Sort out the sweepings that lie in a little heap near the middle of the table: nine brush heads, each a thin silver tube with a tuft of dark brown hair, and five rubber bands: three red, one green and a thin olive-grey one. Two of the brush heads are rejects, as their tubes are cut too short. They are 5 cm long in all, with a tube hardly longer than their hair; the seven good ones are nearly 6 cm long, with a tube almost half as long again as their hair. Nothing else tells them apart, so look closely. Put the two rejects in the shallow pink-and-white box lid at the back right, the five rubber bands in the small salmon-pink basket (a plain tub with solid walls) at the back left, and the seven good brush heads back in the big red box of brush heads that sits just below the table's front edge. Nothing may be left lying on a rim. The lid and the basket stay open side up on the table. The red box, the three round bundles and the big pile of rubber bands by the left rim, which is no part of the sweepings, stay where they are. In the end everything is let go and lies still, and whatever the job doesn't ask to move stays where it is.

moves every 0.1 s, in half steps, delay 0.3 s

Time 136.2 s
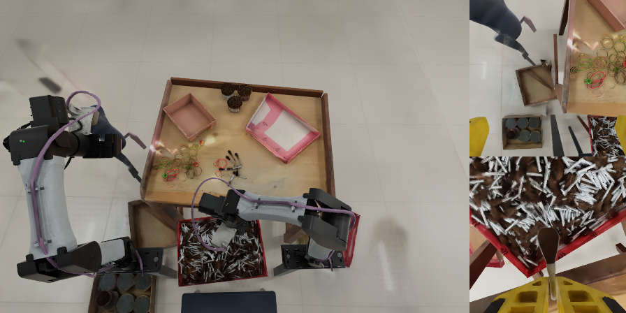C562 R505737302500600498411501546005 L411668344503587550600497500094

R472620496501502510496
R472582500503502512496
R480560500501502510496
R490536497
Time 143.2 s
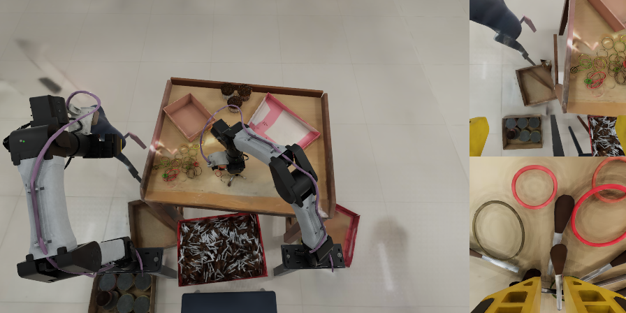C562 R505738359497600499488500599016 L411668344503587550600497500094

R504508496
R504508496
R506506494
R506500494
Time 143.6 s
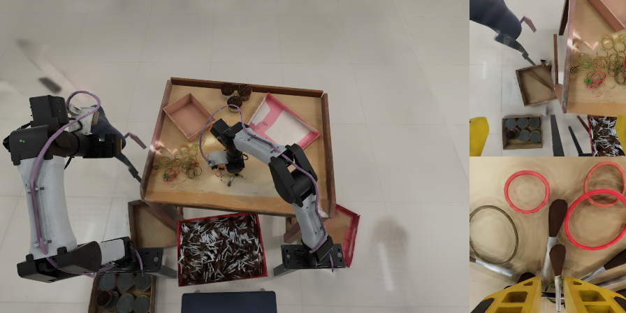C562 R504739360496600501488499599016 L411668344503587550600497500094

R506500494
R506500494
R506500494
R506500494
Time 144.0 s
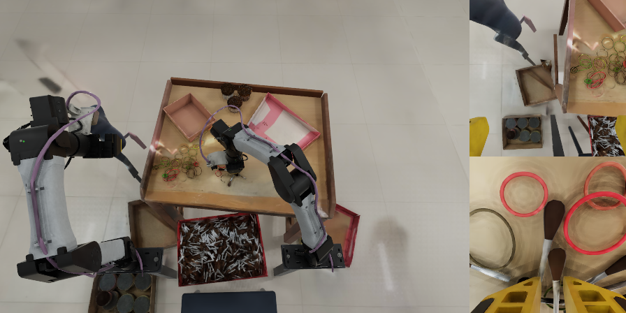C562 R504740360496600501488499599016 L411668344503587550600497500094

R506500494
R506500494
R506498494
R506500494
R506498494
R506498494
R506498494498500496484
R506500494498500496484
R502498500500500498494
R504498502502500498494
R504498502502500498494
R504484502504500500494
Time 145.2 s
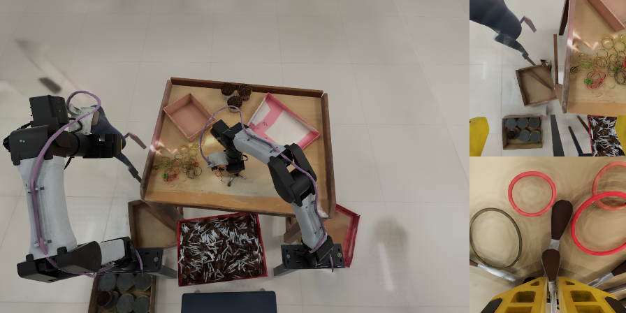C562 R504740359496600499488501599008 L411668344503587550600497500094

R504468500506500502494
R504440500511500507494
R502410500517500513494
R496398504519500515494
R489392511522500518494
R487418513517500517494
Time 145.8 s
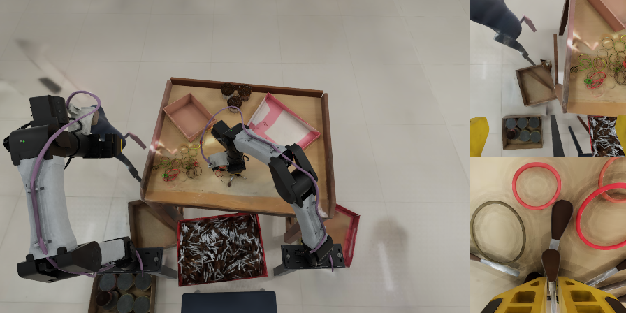C562 R505740359497600499488501599008 L411668344503587550600497500094

R489444509513500511494
R491460509509500509494
R491464507509500507494
R491464509509500507494
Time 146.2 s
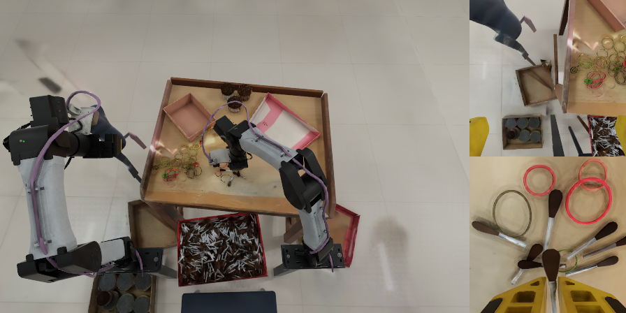C562 R506730358493600505488494599008 L411668344503587550600497500094

R491464509509500507494
R491464507509500507494
R491468507507500507494
R493478507504500506494
R494490506
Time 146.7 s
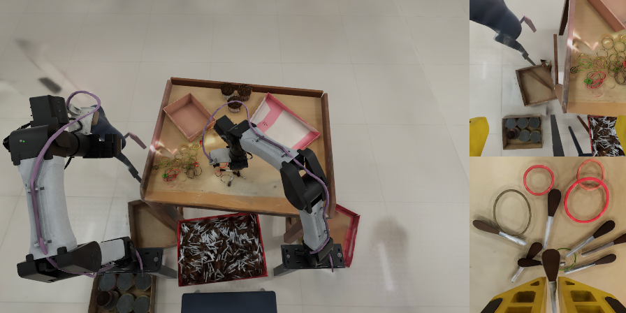C562 R506729359493600506488493599008 L411668344503587550600497500094

R494498504
R494500502
R496502500
R498504500
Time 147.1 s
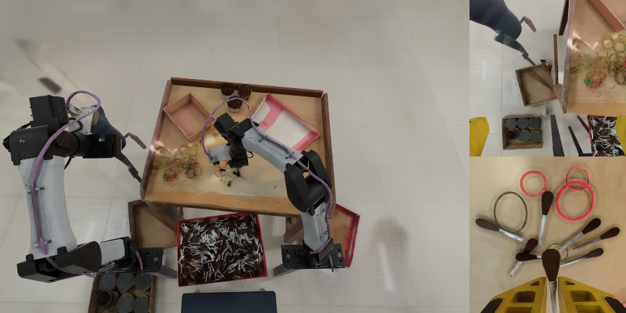C562 R505725359490599509488490599008 L411668344503587550600497500094

R498506498
R498506498
R498506498
R500506500
R500506500
R500506498
R502504472498502498494
R504504446496506498494
R510500395494512496494
R509486357496516496494
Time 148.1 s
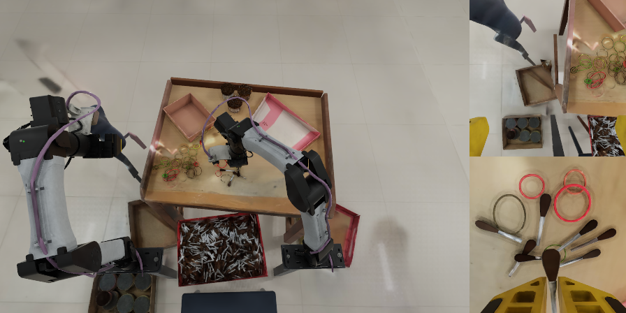C562 R505725359490599509488490599008 L411668344503587550600497500094

R505478341498520498494
R507482343500524500494
R514508350498530498494
R518530352496532494494
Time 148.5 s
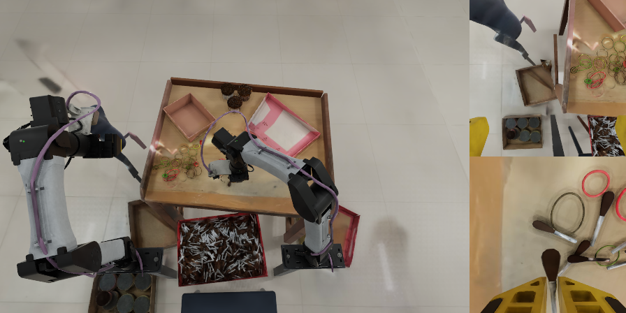C562 R506726342493600504490496599008 L411668344503587550600497500094

R515560364498532494494
R512580377498532496494
R508606401500530500494
R500624422502528504494
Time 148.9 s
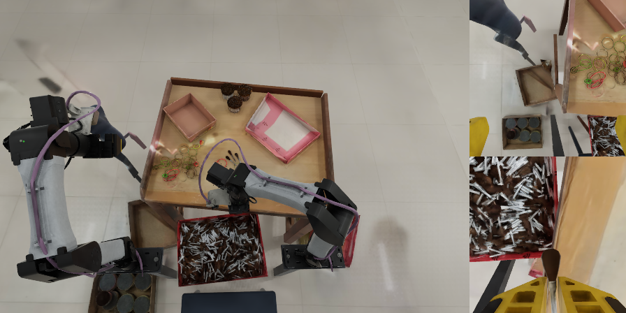C562 R507726318496600501496499600008 L411668344503587550600497500094

R490642447503524508494
R485658463503518508494
R482644481503514510494
R475620494505510512494
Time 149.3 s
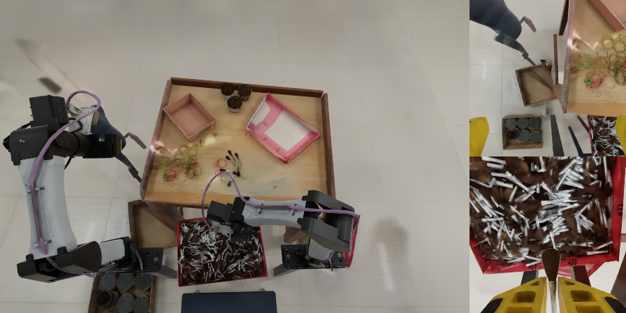C562 R511744296502600498506502600008 L411668344503587550600497500094

R470580502505508516494
R474554504505506514494
R486530503505504510494
R496518500504502506494
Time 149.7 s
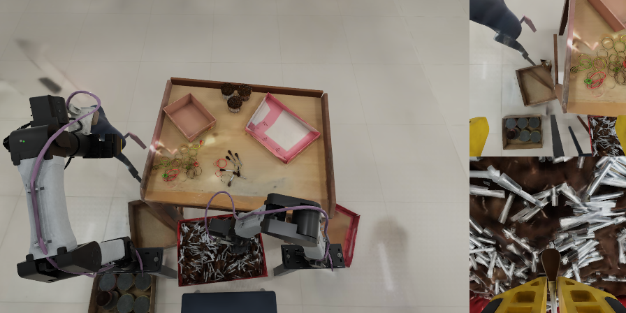C562 R511766292504600497511502599008 L411668344503587550600497500094

R506512498
R514512497
R518512499
R520510498
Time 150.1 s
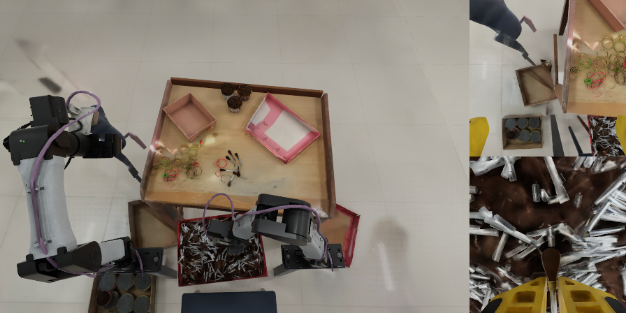C562 R507770293497600499513501599008 L411668344503587550600497500094

R520510498
R518510499
R520510498
R520510498
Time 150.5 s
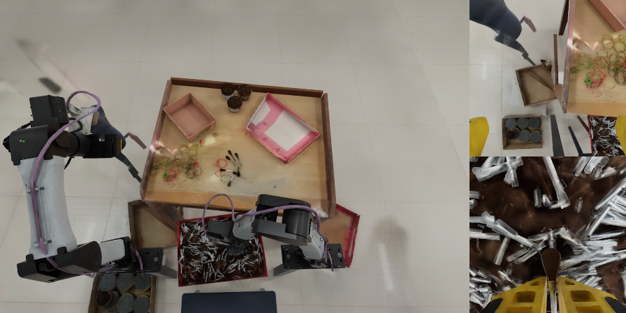C562 R507770293496600499513501599008 L411668344503587550600497500094

R518510499
R518510499
R520510498
R520510498502500494514
R520510498502500494514
R520510498500500494511
R517510489496500494500
R517510487494500494500
R517510487494500494500
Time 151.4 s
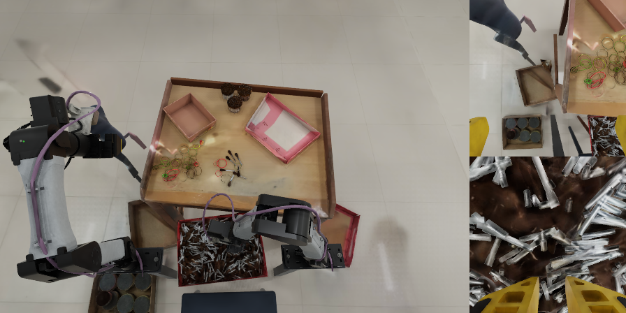C562 R507770294496600502513498599019 L411668344503587550600497500094

R517484489494500494500
R517460489494500494500
R518410495494502494500
R512364503
R506338520500504502500
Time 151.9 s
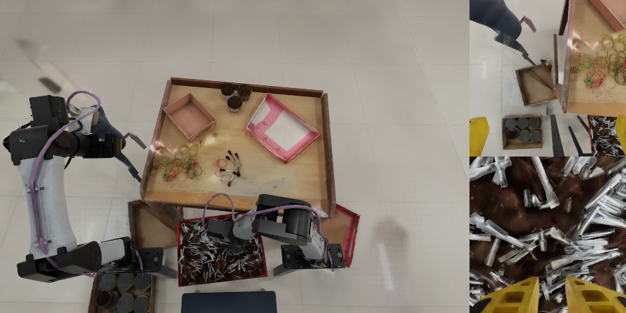C562 R507770294497600502513499599020 L411668344503587550600497500094

R507334534500506500500
R525350556500510494500
R536364571499512490500
R542392597501516490500
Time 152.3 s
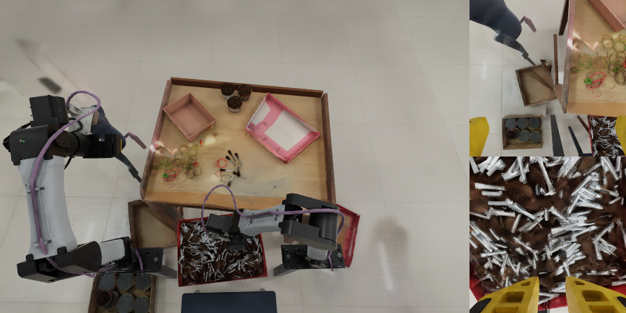C562 R506751295494600501515500599020 L411668344503587550600497500094

R539412613501518492500
R537448631504520496500
R531474640504520498500
R525506642504518498500
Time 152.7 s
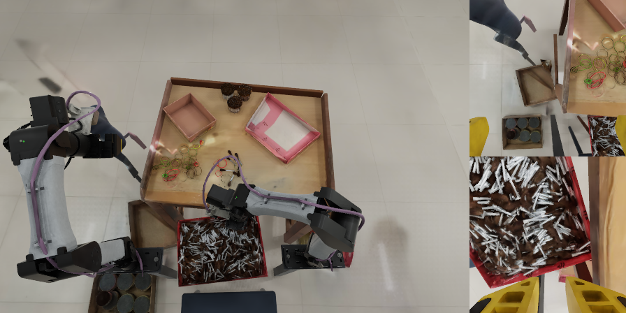C562 R506731309493600503526499596020 L411668344503587550600497500094

R520518645504518500500
R510514628506514504500
R503506614508512505500
R497496583509506507500
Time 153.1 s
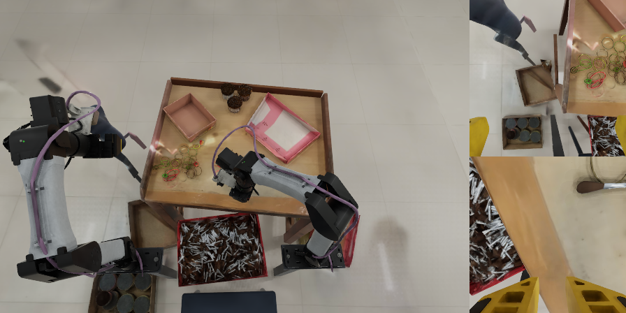C562 R511728332494600504542499591020 L411668344503587550600497500094

R495492561506502506500
R497492534506500504500
R496492520
R497494512
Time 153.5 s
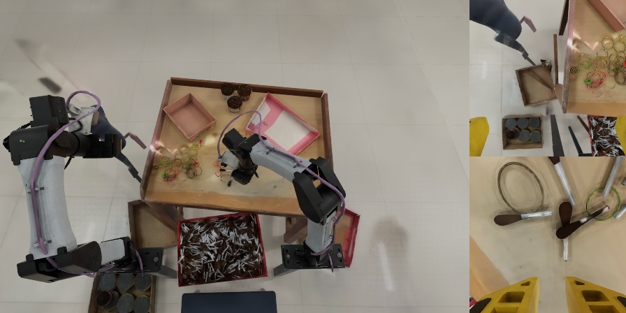C562 R512731347493600506550498587020 L411668344503587550600497500094

R497494512
R499494512
R499494512
R499494510
R499496508
R500498506
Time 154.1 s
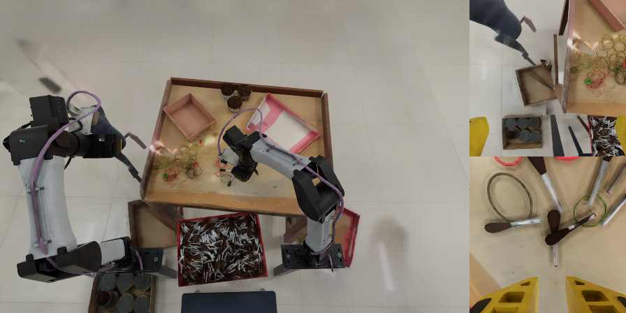C562 R512731350493599507550497586020 L411668344503587550600497500094

hold
hold
hold
hold
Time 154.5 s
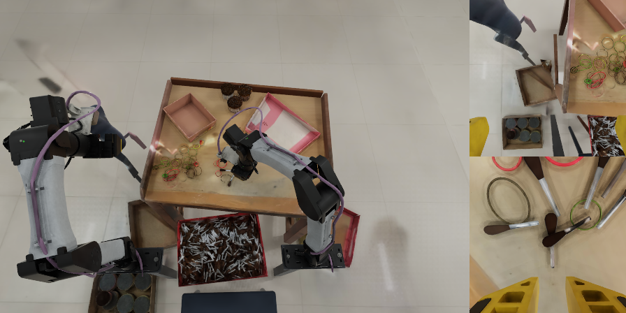C562 R511730351492599508550497587020 L411668344503587550600497500094

hold
R498500504498514500500
R497500508498530502500
R495500514494558504500
R495500516493580507500
R496500520493596507500
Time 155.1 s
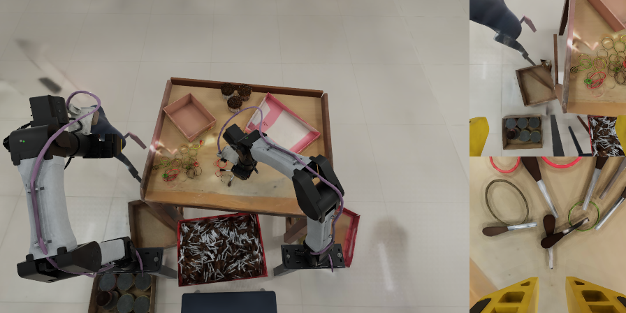C562 R511730352492599509551497586020 L411668344503587550600497500094

R495500518491604507500
R495500514489608507500
R495500514489610507500
R497500510491598507500
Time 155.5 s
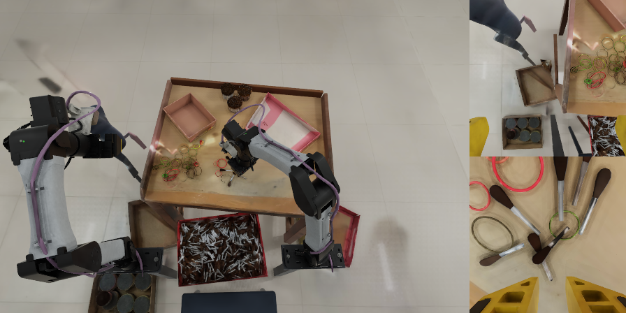C562 R509730356492599510574499568020 L411668344503587550600497500094

R499500508490586505500
R500500502492564503500
R502502500492548503500
R504502496494532500500
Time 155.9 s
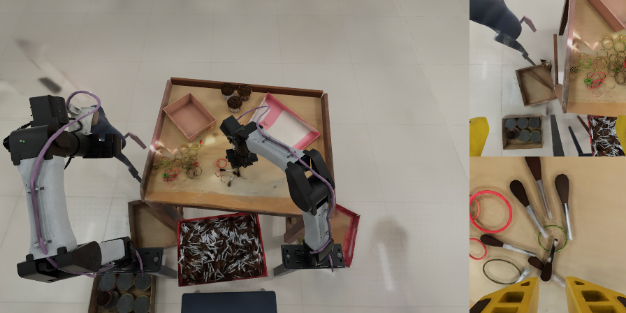C562 R507730361493599511598505520020 L411668344503587550600497500094

R504502494494520500500
R502502494496512500500
R502502494496508500500
R502502494496506500500
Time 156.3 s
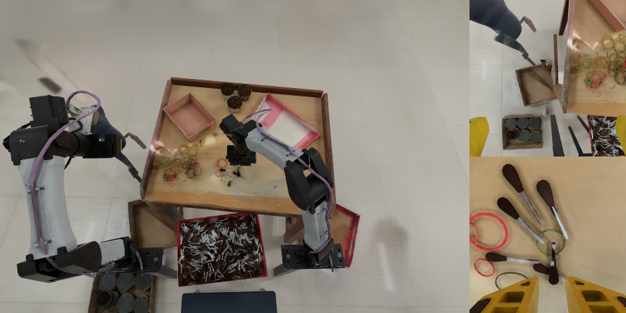C562 R507729362494599510600506499020 L411668344503587550600497500094

R502502494
R502502496
R502502496
hold
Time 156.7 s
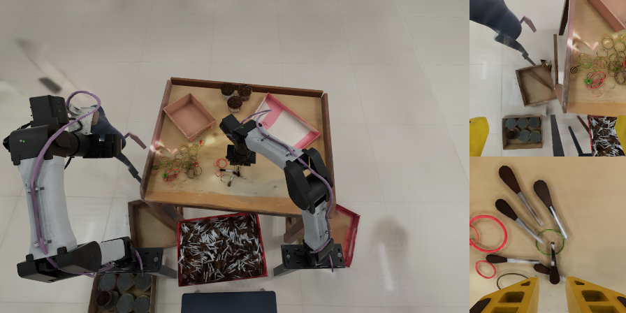C562 R507729362494599510600506496020 L411668344503587550600497500094

hold
hold
R502524498496494494500
R504548498491490491500
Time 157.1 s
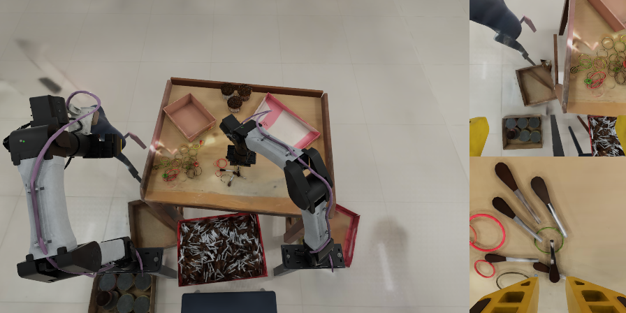C562 R507730362494599509600506494020 L411668344503587550600497500094

R504558498489488491500
R504554496489488491500
R500532500496490494500
R498516504500492498500
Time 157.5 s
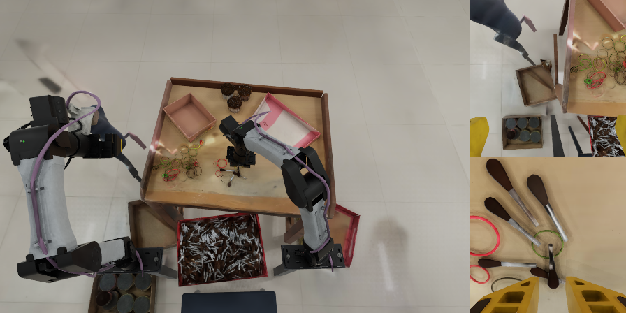C562 R507734361497600505600504495020 L411668344503587550600497500094

R496506506502494500500
R496502506502494500500
R496502506
R496502506
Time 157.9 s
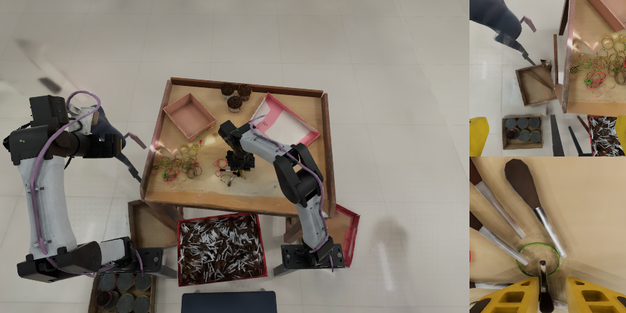C562 R508740360500600500600500497020 L411668344503587550600497500094

R498502504
R498502504
hold
hold
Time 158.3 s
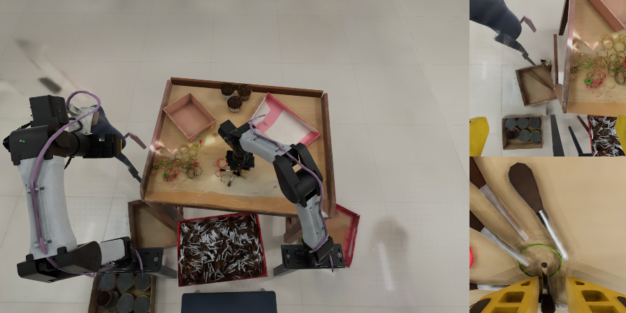C562 R508740361500600501600500497020 L411668344503587550600497500094

hold
hold
R500502502502500500481
R500500502502500500481
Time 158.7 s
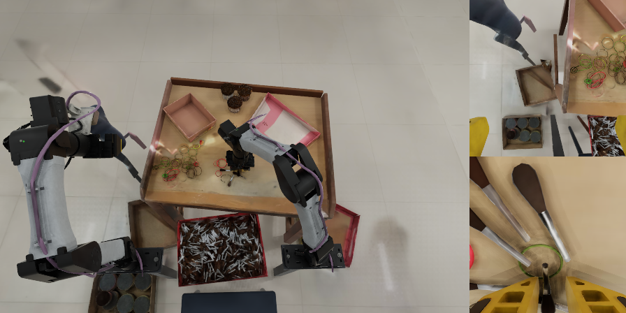C562 R508740361500600501600500499020 L411668344503587550600497500094

R502502500500500500494
R504502498500500498494
R504502498500500498494
R504486498502500502494
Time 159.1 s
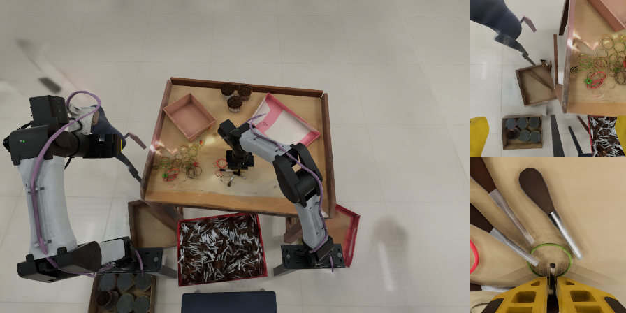C562 R507740361499600501600501500007 L411668344503587550600497500094

R502472498506500504494
R502440498511500509494
R502410498519500515494
R500398498521500516494
R498398502521500516494
R498430502515500513494
R502462496506500506494
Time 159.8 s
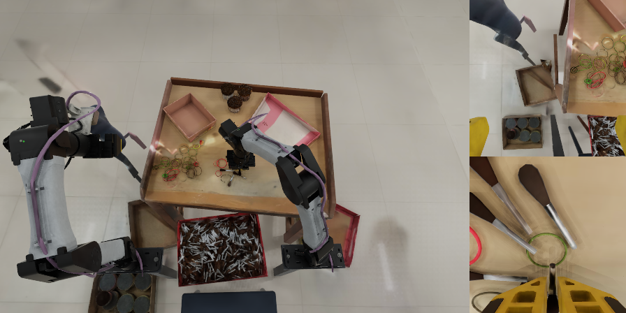C562 R508736361498600505600502500007 L411668344503587550600497500094

R504480494
R504482494
R504482494
R504482494
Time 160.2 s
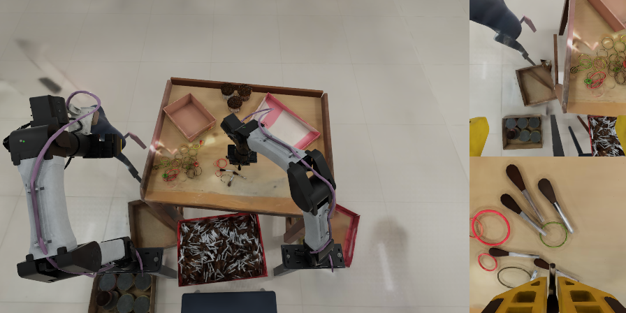C562 R507727362493599511600507500007 L411668344503587550600497500094

R502482494
R502482496
R500486498
R500494498
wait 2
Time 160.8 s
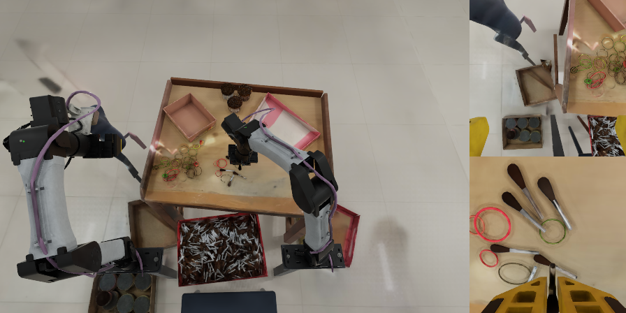C562 R508726361492599512600508500007 L411668344503587550600497500094

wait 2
R515490515500494500494
R531478532500488498494
R563462563500476494494
R582450592502466494494
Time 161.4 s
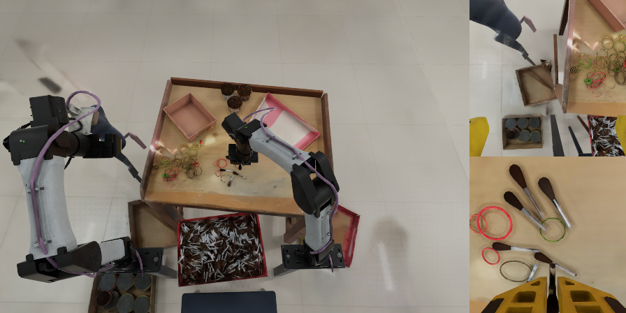C562 R508725361492599513600508501007 L411668344503587550600497500094

R597464607499458492494
R604492600493450487494
R606526590489446483494
R603542586487442485494
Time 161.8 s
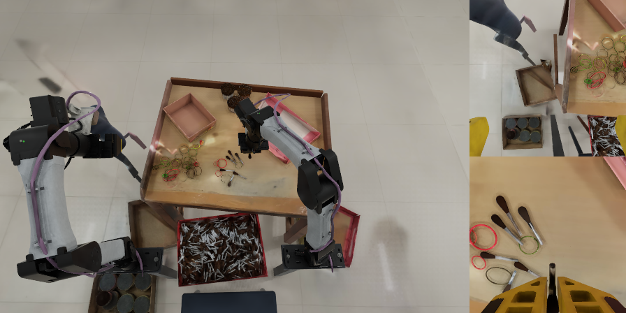C562 R516718369492599514600507507007 L411668344503587550600497500094

R593570581489444487494
R585590580489448489494
R556604552491460493494
R529608532494470494494
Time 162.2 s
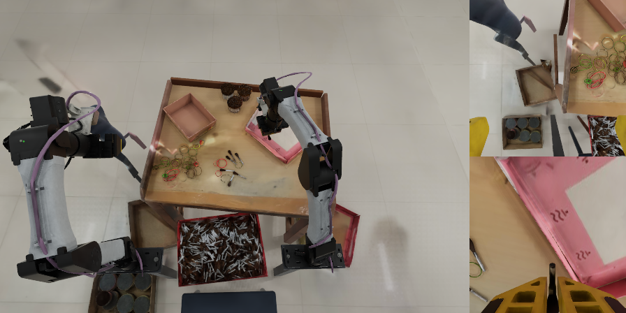C562 R534716387495599514597501526007 L411668344503587550600497500094

R507586515498480498494
R495568514500486500494
R493550517502492502494
R493540515
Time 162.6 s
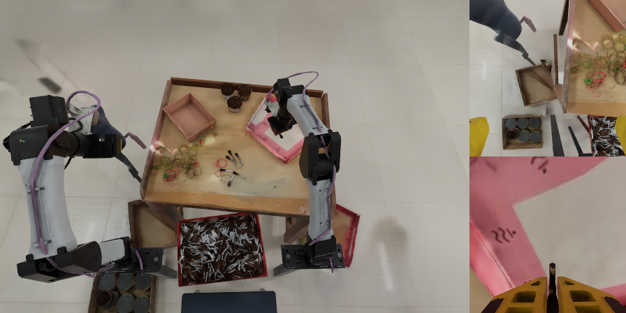C562 R548729396498600508590498544007 L411668344503587550600497500094

R495536508
R494532504
R494532502
R496530500
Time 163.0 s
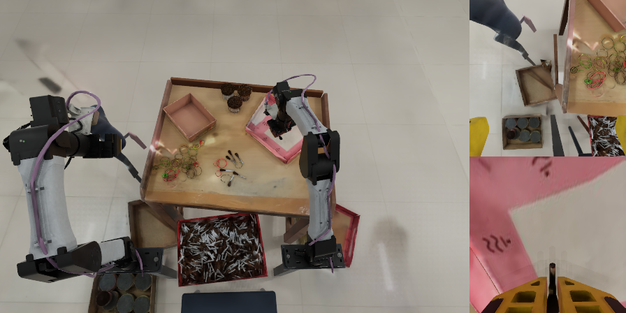C562 R548733397498599510588497547007 L411668344503587550600497500094

R496522498
R496510498
R496500500
R496496500
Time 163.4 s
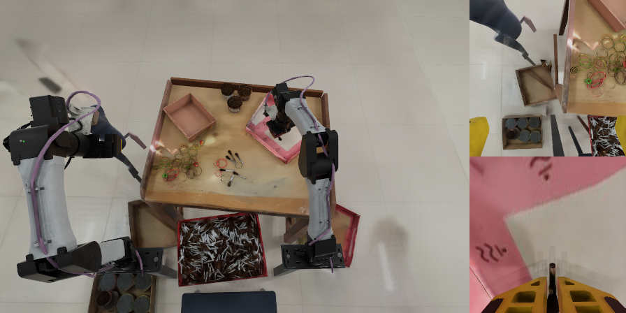C562 R548736397498600509588498548007 L411668344503587550600497500094

R496496500
R498496500
R498496500
R498496500
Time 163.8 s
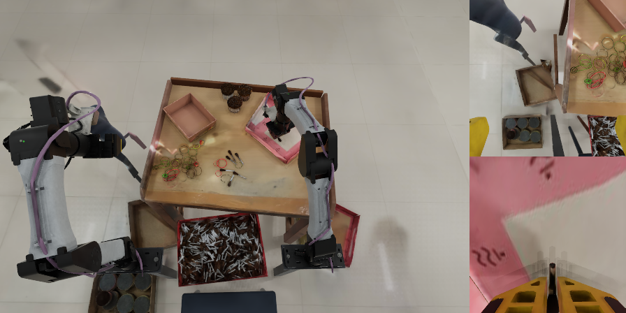C562 R548737397497600509588498548007 L411668344503587550600497500094

R498496502
R498496502
R498496502
R498496502
R500496502
R500496502
R500496502
R500496502500500500514
R500496502500500500514
R500496502500500500512
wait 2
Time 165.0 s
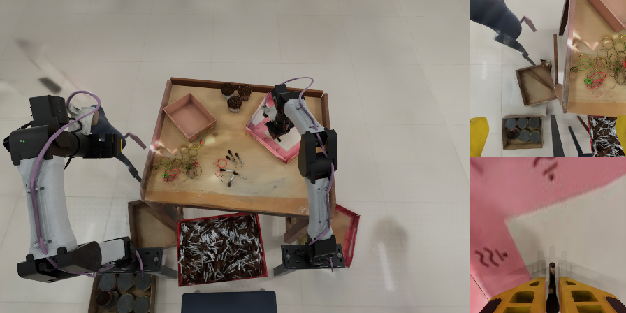C562 R547737397497600509588499548009 L411668344503587550600497500094

hold
R502476498
R502448498
R478418472500490500500
